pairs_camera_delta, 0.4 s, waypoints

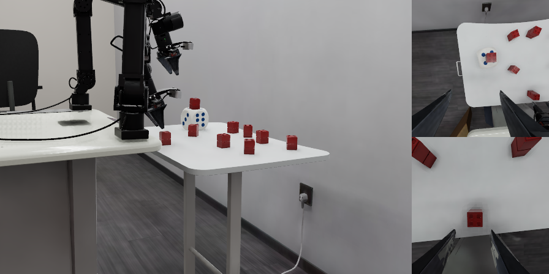R -152 -42 1458, 31 91 27, 36 16 -92, 56. L -125 -252 1743, 29 91 28, 35 17 -92, 82. Camera 290, 1 -98 -18

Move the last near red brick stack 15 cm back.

R: position x=+18 y=+50 z=+14 rotation rx=-0.1 ry=+0.0 rz=-0.1 grip=+1 | L: position x=+0 y=+0 z=+0 rotation rx=+0.1 ry=+0.1 rz=-0.1 grip=+1
